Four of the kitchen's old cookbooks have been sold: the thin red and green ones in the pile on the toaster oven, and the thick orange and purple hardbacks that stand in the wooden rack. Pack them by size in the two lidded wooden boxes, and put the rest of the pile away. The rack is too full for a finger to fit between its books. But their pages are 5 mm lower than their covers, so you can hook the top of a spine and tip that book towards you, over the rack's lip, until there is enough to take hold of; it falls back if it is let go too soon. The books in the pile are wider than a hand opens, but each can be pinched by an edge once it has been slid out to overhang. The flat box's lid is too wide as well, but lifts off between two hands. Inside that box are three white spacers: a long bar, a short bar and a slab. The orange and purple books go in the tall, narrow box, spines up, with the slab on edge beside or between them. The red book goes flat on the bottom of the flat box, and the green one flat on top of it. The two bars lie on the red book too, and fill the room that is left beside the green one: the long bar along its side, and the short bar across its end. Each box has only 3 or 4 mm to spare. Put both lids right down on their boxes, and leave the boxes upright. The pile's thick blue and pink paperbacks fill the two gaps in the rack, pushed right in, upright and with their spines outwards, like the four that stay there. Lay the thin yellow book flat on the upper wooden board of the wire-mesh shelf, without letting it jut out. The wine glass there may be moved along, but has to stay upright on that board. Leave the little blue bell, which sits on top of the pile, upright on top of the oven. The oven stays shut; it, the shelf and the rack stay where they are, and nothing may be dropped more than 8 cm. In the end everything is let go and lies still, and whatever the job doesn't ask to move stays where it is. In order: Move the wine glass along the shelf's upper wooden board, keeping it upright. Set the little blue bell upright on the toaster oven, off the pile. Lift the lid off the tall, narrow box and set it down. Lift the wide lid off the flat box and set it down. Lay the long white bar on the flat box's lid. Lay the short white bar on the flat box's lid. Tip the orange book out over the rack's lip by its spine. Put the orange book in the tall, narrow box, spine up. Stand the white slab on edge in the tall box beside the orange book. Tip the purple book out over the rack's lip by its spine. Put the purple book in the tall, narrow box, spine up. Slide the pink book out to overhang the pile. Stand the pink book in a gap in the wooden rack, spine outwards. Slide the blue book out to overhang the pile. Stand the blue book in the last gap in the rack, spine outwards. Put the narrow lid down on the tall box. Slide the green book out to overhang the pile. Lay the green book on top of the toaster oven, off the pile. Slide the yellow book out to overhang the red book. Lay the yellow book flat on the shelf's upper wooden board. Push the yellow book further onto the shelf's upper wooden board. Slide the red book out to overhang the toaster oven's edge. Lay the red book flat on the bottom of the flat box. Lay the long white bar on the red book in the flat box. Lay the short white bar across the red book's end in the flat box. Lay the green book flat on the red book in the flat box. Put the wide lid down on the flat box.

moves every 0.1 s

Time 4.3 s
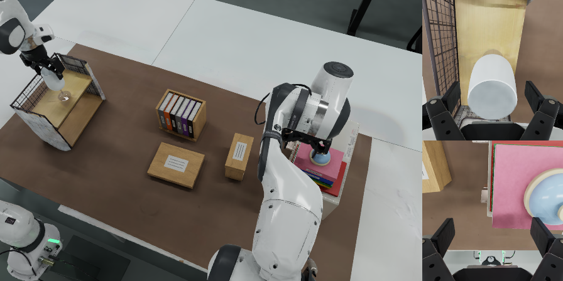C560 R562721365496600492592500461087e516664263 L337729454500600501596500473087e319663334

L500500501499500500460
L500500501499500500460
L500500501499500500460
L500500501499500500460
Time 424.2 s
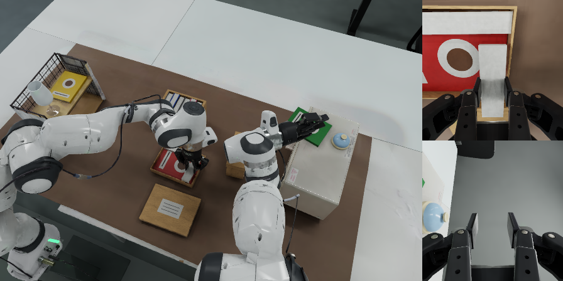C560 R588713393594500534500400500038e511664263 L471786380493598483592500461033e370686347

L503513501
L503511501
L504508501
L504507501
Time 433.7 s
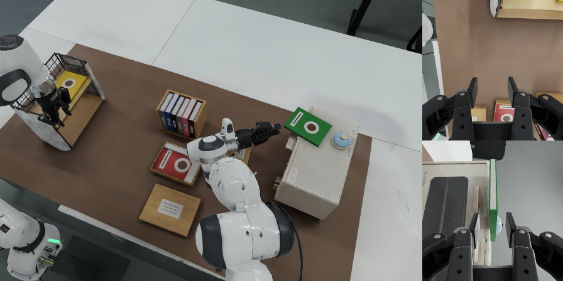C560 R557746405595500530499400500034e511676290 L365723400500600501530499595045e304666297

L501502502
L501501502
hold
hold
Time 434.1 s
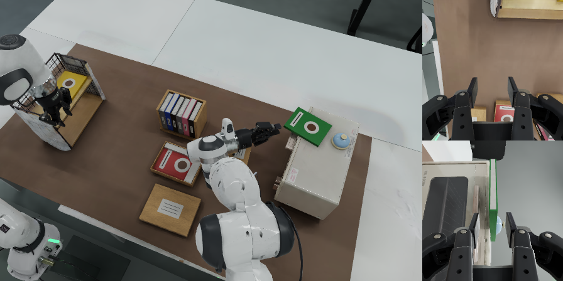C560 R557746405595500530499400500034e511676290 L365724401500600500530500595045e304666298

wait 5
R508499502
R516499504
R515499505
R518500507
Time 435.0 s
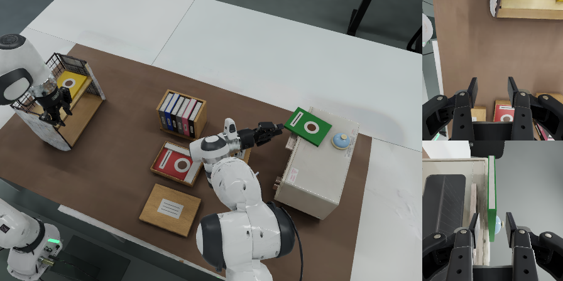C560 R560745405596498529498400500034e511676290 L365723401500600501530500595045e304666298

R518501509
R518501511
R515501510
R513501510
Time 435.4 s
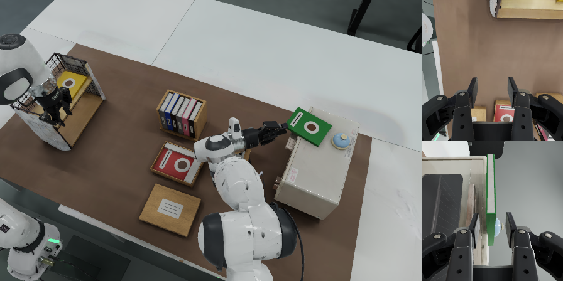C560 R564745405596498529498400500034e512676290 L365723401500600501530500595045e304666298

R512502510
R512502511
R513503511
R514503511
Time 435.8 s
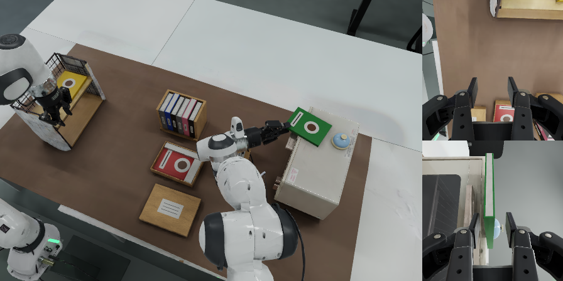C560 R566745406596498529498400500034e513676290 L365723401500600501530500595045e304666298

R513504511
R510504511
R507504510
R505505510
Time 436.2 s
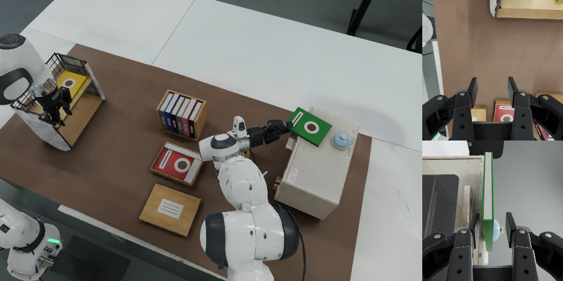C560 R568744406596498529498400500034e513676290 L365723401500600501531500595045e304666298

R504505509
R504505509
R504505508
R504505507
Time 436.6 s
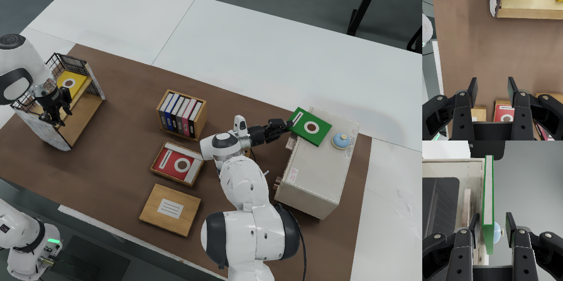C560 R569745408595499530499400500034e514677290 L365723401500600501531500595045e304666298

R502505505
R500504503
R498502501
R498499500
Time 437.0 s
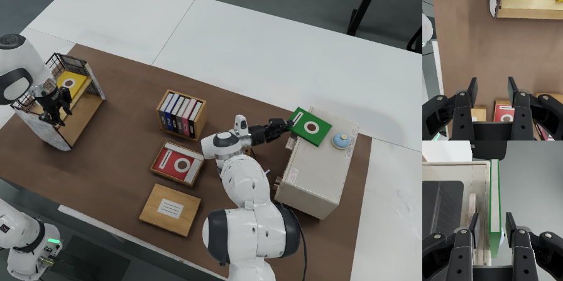C560 R569746409595500530500400501034e515678292 L365723401500600501531500595045e304666298

R499497498
R500497498
R500498497
R500498497
R500498497
R500498497
R500498497
R499498497
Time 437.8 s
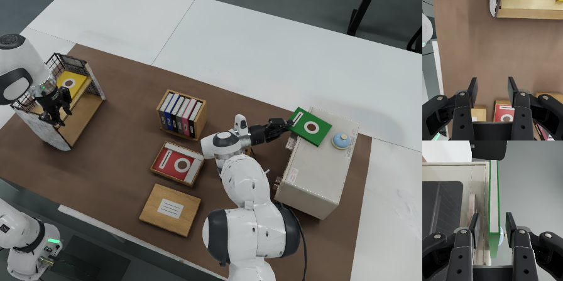C560 R569746409595500530500400500034e515678292 L365723401500600501531499595045e304666298

R499499498
R499499498
R499499498
R500499498
R500499498500501500466
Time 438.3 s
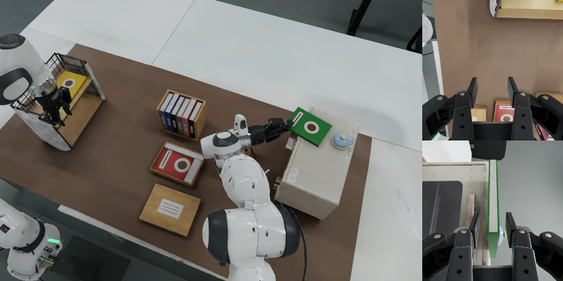C560 R569746409595500530499400500033e515678292 L365723401500600501531499595045e304666298

R500499498500501500466
R500500498500500501468
R499500499500500501483
R499500499500500501487
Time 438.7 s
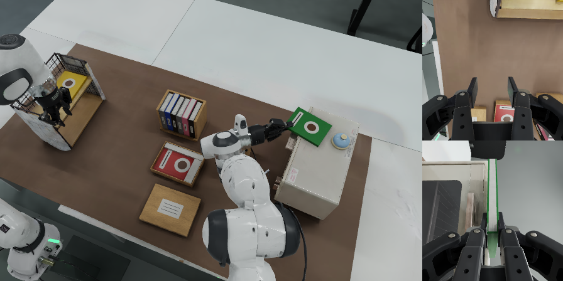C560 R569746409596499530499400500013e515678292 L365723401500600501531500595045e304666298

R499500499500500501487
R499500499500500501487
hold
hold
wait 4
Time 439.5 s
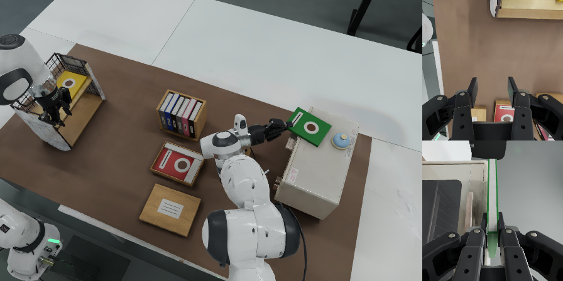C560 R569745409596500529500400500013e514677291 L365723401500600501531499595045e304666298

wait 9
R496493502
R491485503
R478480500
R466476498500499499490
R455477494499498499490
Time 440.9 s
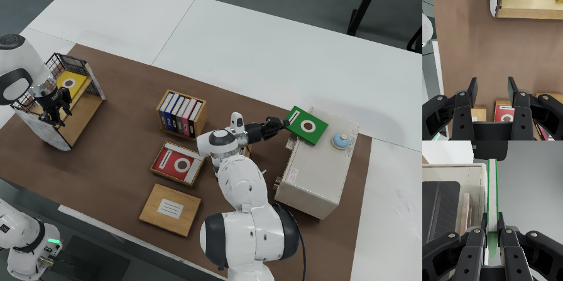C560 R564742409595502531502400501013e513676289 L365723401500600501531499595045e304666298

R450481488498498498490
R450484483498498497490
R451486480498498496490
R453486480498499496490
